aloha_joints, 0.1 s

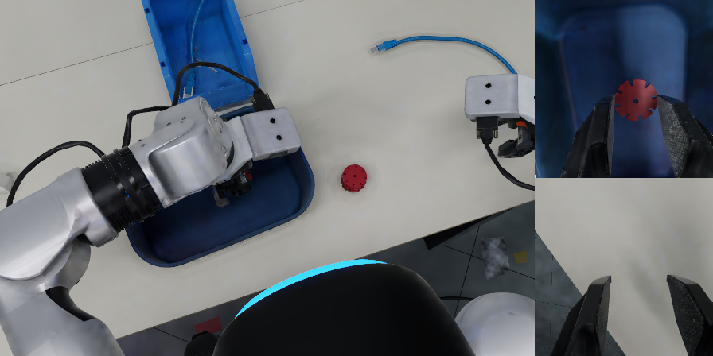R joints -89 -103 107 2 34 17 60, 212 -339 69, 4 9 -99, 89 -45 -1, 41. L joints -96 32 -77 -2 -50 69 -40, 270 -4 74, 0 -23 -97, -100 0 0, 30. Camera 75 26 693, 28 -10 -96, -32 -95 0
[-1.669, 0.555, -1.343, -0.030, -0.865, 1.210, -0.707, 0.36, -1.548, -1.793, 1.859, 0.032, 0.602, 0.300, 1.040, 0.49]

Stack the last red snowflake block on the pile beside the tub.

[-1.731, 0.391, -1.256, 0.081, -0.930, 1.322, -0.673, 0.31, -1.548, -1.793, 1.859, 0.032, 0.602, 0.300, 1.040, 0.48]
